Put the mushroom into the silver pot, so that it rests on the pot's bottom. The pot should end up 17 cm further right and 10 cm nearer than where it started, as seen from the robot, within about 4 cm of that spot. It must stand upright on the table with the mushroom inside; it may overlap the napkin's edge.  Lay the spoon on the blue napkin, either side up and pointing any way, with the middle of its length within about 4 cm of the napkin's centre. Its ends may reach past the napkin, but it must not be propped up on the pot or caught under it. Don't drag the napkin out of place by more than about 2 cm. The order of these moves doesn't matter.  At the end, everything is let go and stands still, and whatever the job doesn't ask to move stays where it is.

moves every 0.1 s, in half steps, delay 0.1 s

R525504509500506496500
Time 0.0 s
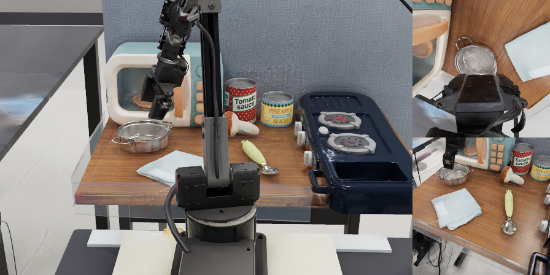C523 R472604524470594516470475592051

R553508520499514492500
R592514532496524486500
R621518540494530483500
R636520545494534481500
R638522544492536481500
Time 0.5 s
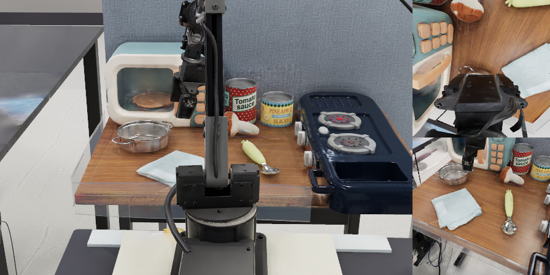C523 R491606531484597517483481597051

R636524543492534481500
R632530541492534481500
R598534529494524487500
R566538516497514494500
R535526504498506498500
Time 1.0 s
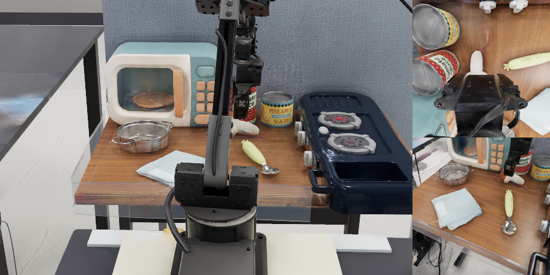C523 R515612539499599513502487599051

R516512502
R510502503
R508500503
R508502503
R508502503
R506502501
R504502500
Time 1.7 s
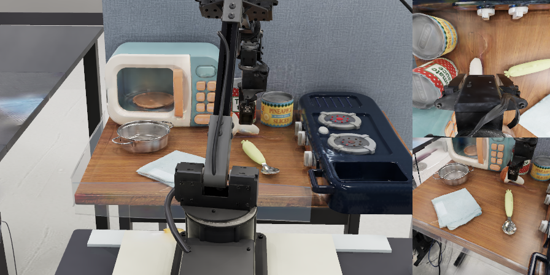C523 R516613539499599512503488599051

hold
hold
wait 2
R497518506
R496532515
R495540513
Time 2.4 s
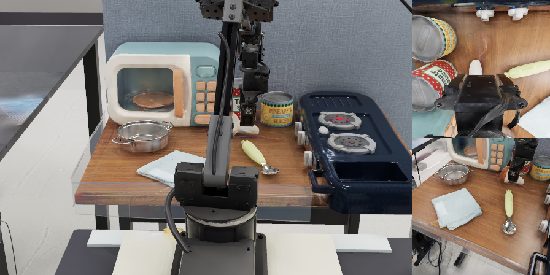C523 R517616540499599512504488599051

R497540506
R498530504
R498526500
R498516496494500499500
R495506495486498500500
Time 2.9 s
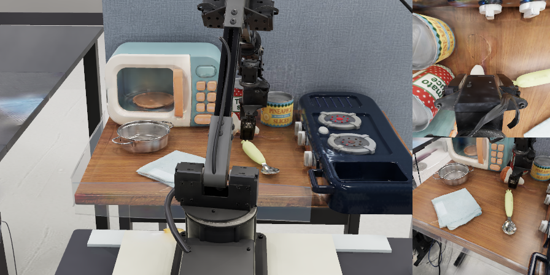C523 R517623541500599512503488599051

R495504491480500502461
R497502492480500500461
R497504494488500499462
R496502500496500500476
R496498500498500500478
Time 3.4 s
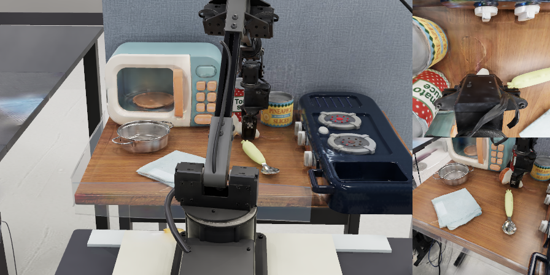C523 R518624540500600500503500600022

R496498498498500500479
R496498498500500500479
R497484492
R498468484
R496446484
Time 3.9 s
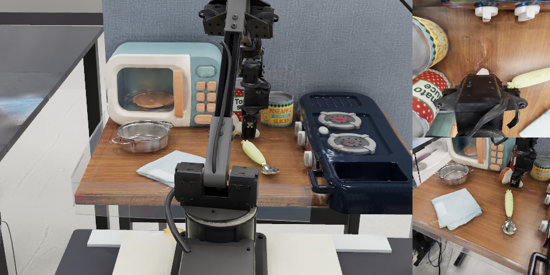C523 R518622539500600501504499600021

R498430486
R499452494
R500478498
R498494498
hold
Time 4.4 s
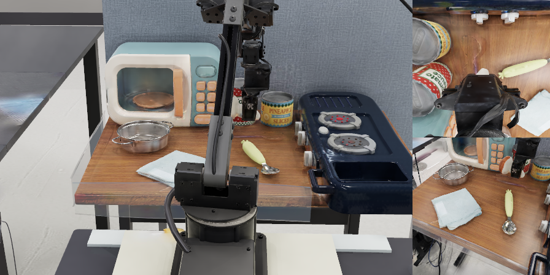C523 R517613538500600501504499600021

hold
R498470498
R498442498
R490404501
R478380505504496500490
R440406503506464499490
R405450499506434499490
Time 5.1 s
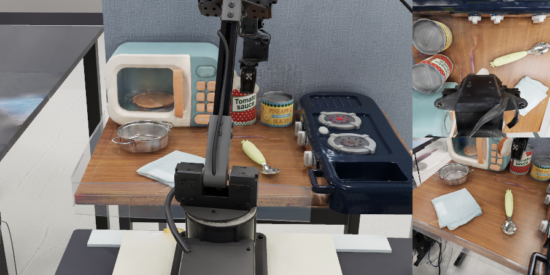C523 R514594536499600499496501600021

R382482494502420500490
R376492492500418500490
R376498490498418500490
R378500488500420500490
R382518488500420502490
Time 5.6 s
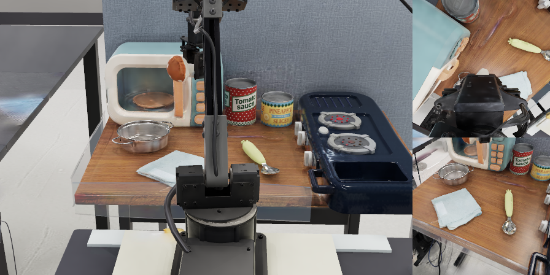C523 R487592535500600500433500574021

R386534491500420502490
R411572492500444502490
R431606494500468500490
R461598492496486500490
R481574494496494500490
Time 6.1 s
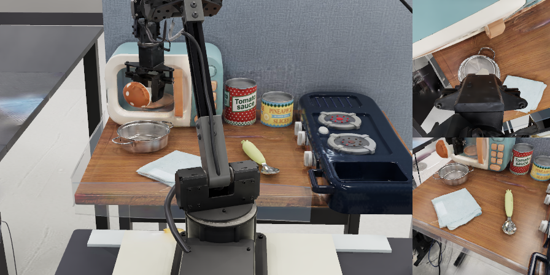C523 R469607534501600499409501541021

R494540499
R496516500
R494506501
R494504501
R496504502
R496504502
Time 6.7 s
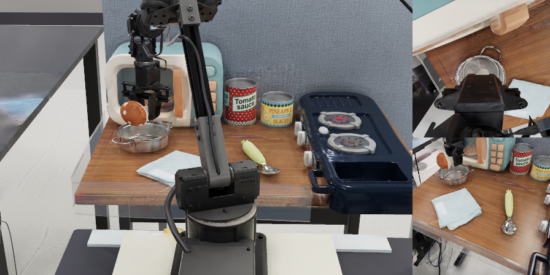C523 R469611534501600499409501541021

R496504498
hold
hold
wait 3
R500522498
R502546496
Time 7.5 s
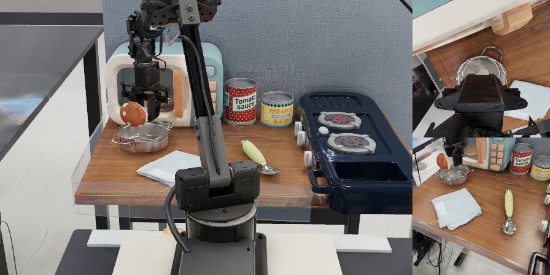C523 R468613534500600500408500540021

R504548496
R502540496
R502528500
R502524500
R502516500500502500516
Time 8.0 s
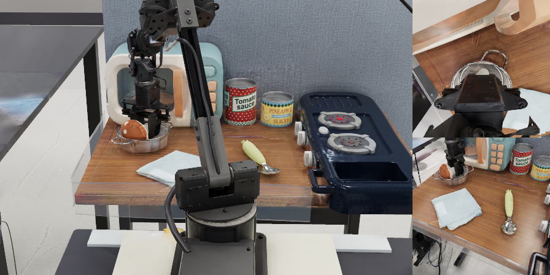C523 R468622534501600500408501540021

R502508500500502500516
R502502500500502500513
hold
hold
hold
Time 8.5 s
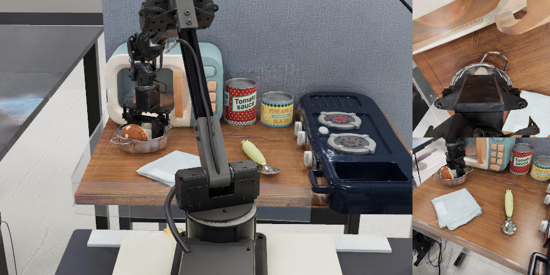C523 R468623533501600500408501540035

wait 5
R502476498
R500450500
R519424494500494500509
R539404487500490500509
R576434475502476502505
R608474463502464502500
R628500457500464500500
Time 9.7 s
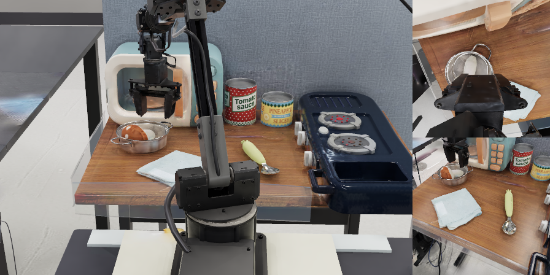C523 R479610528501600498402501520044

R628504459500464500500
R626500461502464500500
R626504459502464500500
R624510459502464500500
R620512462502468500500
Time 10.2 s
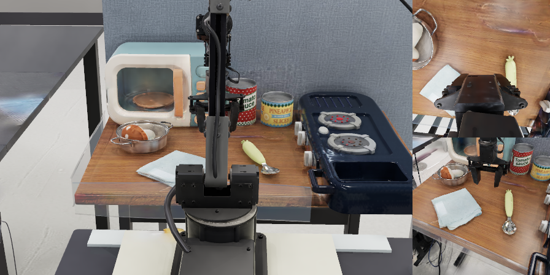C523 R510613517500600498403499477044

R589518471502482500500
R560520481502494500500
R531512490
R514504496
R504500500
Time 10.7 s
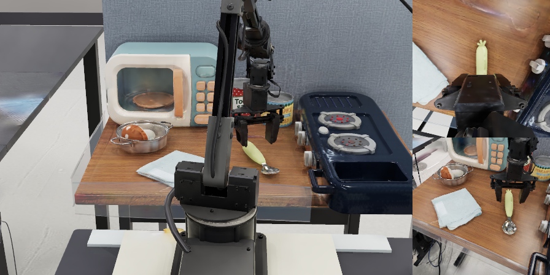C523 R519616514500600500404500471044

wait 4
R502520498
R503540494
R501544494
R502536496
R500518498498502498460
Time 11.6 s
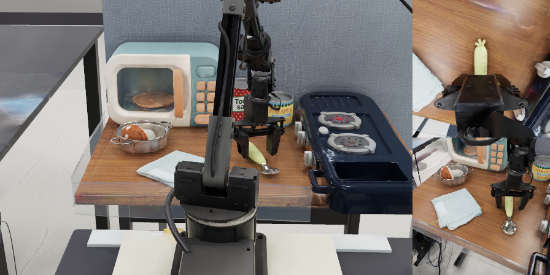C523 R520623514500600500404500471037

R500508498498502500460
R500502498500500500470
R500500500500500500480
R500500500500500500480
R500500500500500498480
R500486500
R500472500
R500450500
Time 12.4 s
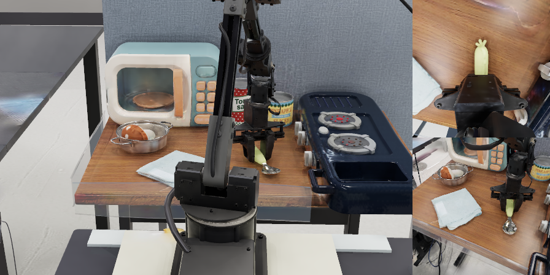C523 R520623513500600500404500471020

R500428502
R500448502
R503472506
R500490502
R500492502
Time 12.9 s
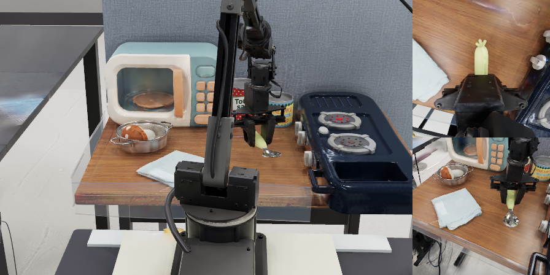C523 R520615512500600499404499471020

R500492502
R500492502
R500494502
R500496502
hold
hold
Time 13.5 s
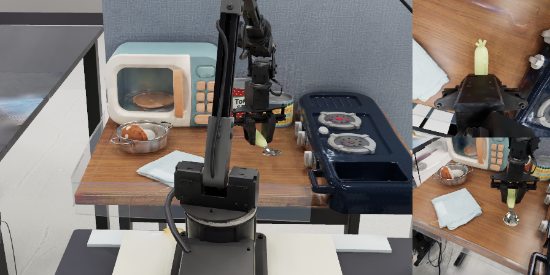C523 R520614513500600499404500471020

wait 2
R475502493
R452502487
R413502480
R384504473
R372510473502492502490
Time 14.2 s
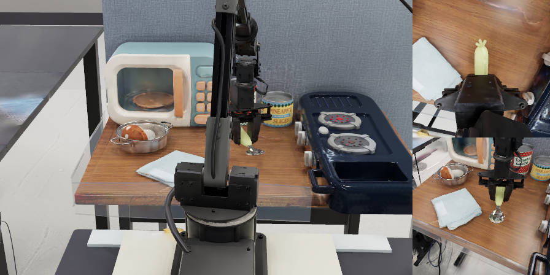C523 R507614509500600498403500475020

R370516473502492502490
R397528478500494500490
R421538483500492502490
R456538489
R479538488
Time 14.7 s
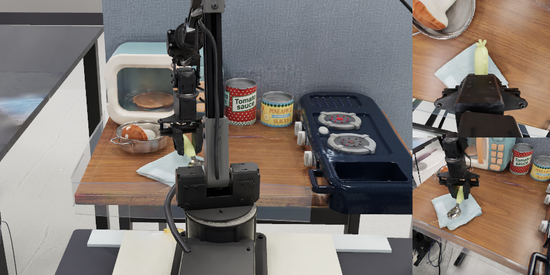C523 R487619506501600500404501471020

R489524495498500500519
R493512495498502500519
R496508496500500502516
R496506498
R496508496
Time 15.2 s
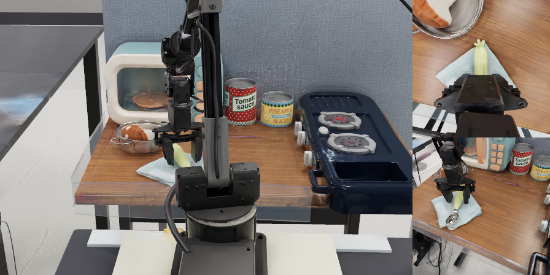C523 R486621505501600500404501472038

R498508496
R498506496
R498502498
hold
hold
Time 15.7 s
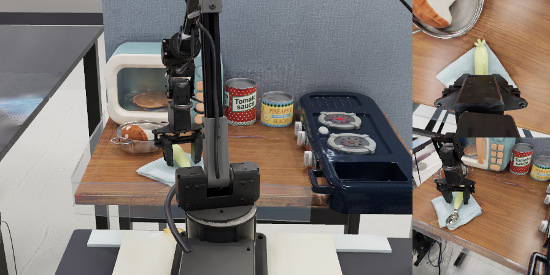C523 R486621505500600500404500472038

hold
hold
R497476506500500500485
R495452511500500500485
R483438544499522508491
R472428584502542516500
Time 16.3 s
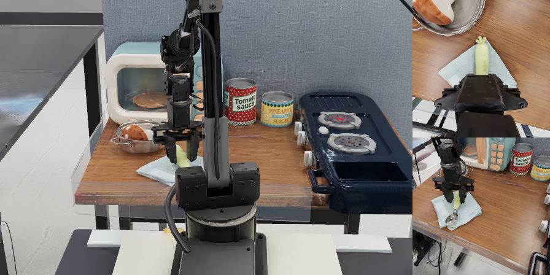C523 R484616507498600498403498476023

R468458604500556520500
R468492606496562521500
R480524573495538513500
R496540539496514504500
R502526514
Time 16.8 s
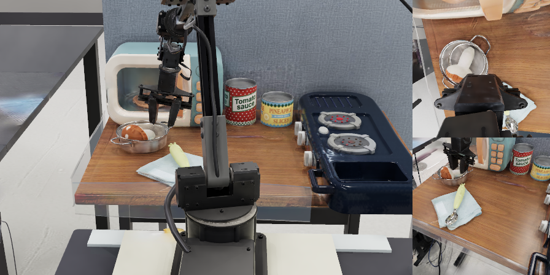C523 R476614526485599500402485510023

R505508507
R505496507
R505496507
R507496507
R505496505
R504496504
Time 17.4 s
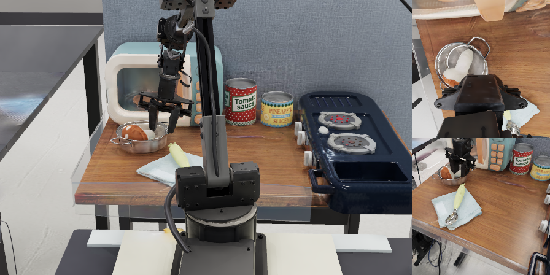C523 R476615527485599499402485511023

hold
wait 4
R502516504
R507534505
R506540501
R504536498
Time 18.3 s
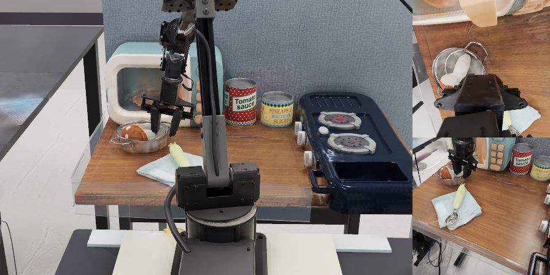C523 R477619529485599502402485513023

R502520496498498500476
R500510496498496500476
R500504498500496500489
R500504496500498498492
R500504496498498498492
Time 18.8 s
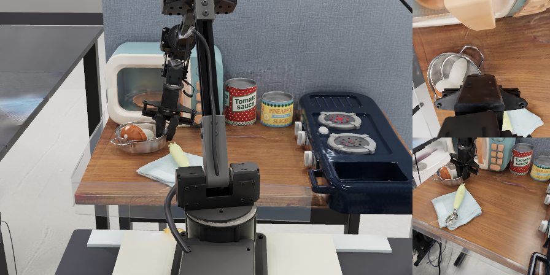C523 R477620529484599502402484513008

R500504498500498498492
R502488498
R500474498
R500450498
R500430498
R500448500
R498470504
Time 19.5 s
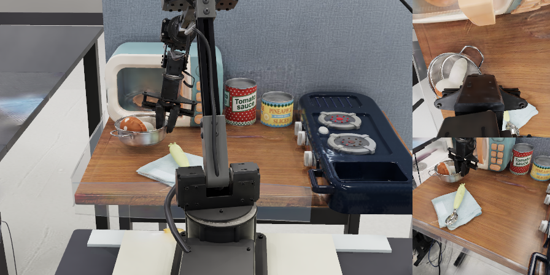C523 R477613528484599501402484513008

R500490500
R500492500
R500492500
R500492498
R500492500
R500494500
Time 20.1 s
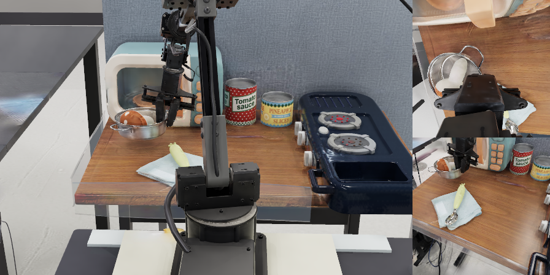C523 R478612528485599500402485513008

hold
hold
hold
R513484494
R529468487
R561472471
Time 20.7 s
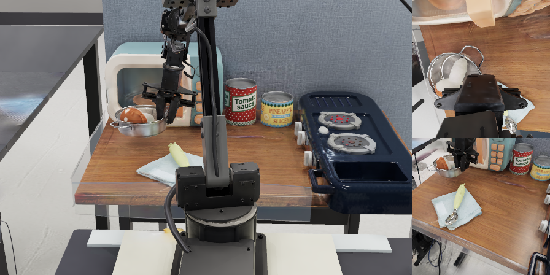C523 R479608528485599501402485513008

R594488459
R611506453
R613512453
R610514455
R609516453
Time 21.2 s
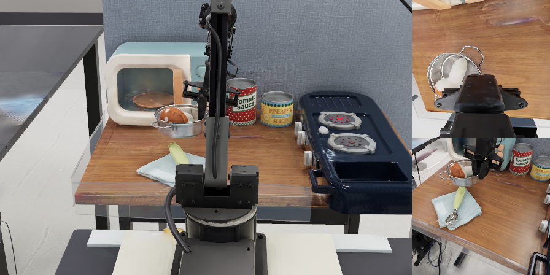C523 R502608517485599500402485510008

R606530455
R602544456
R573552467
R546556477
R521550488
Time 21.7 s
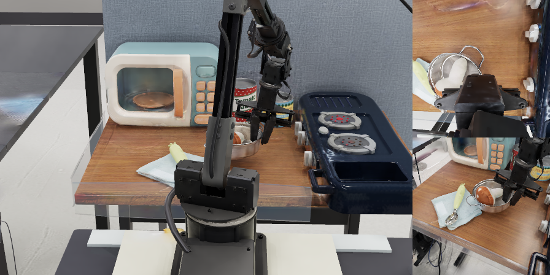C523 R522616509485599502402485512008

R507540491
R501524494498500502515
R499516494498500502515
R499516494498500502512
R500512496
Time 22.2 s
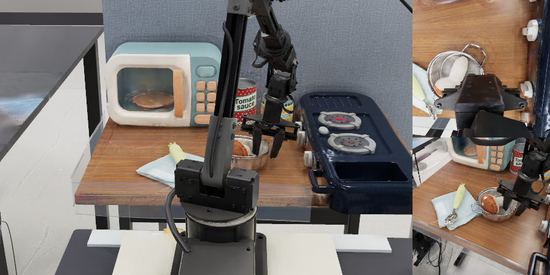C523 R523619509485599502402485512022

R498510496
R498510496
R498508498
R500504498
hold
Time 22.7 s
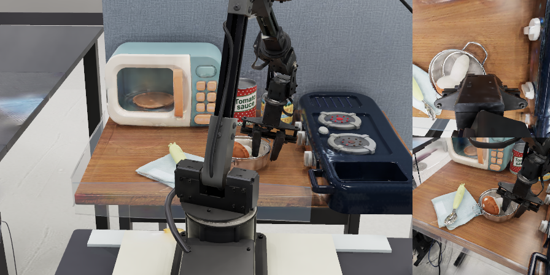C523 R523620508485599501402485512022

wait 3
R500480500
R500462500
R499432494500500500529
R501406488500500500529
R507414459502500498517
R514434430
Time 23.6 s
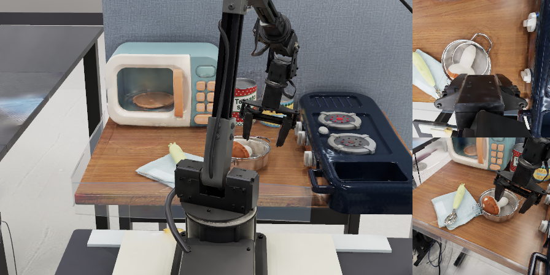C523 R522605503483599502402483512050

R514456428
R511474438
R508484467
R504492483
R501496494
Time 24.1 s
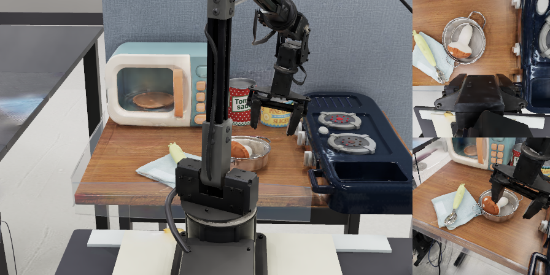C523 R524601495484599503402484513050

R501498494
R501498494
R503496494
R501496494
hold
hold
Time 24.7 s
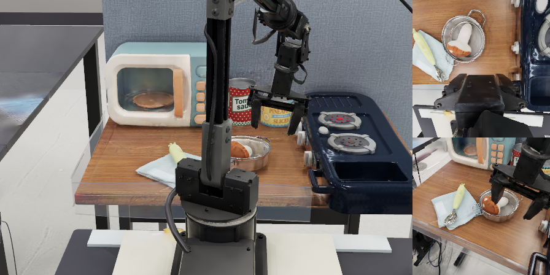C523 R524601494485599502402484512050

hold
hold
hold
hold
hold
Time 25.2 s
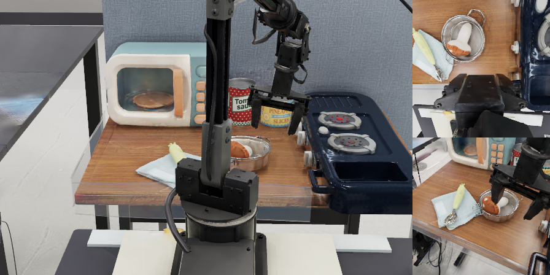C523 R524601494485599502402484512050

hold
hold
hold
hold
hold
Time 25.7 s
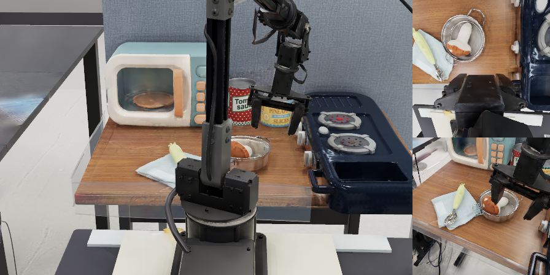C523 R524601494485599502402484512050

hold
hold
hold
hold
hold
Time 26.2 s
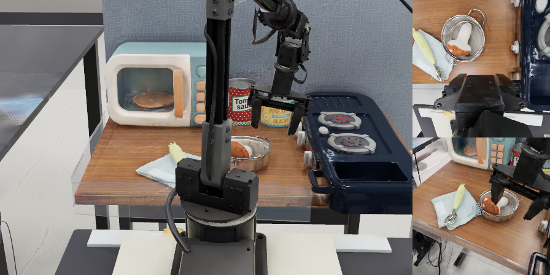C523 R524601494485599502402484512050

done
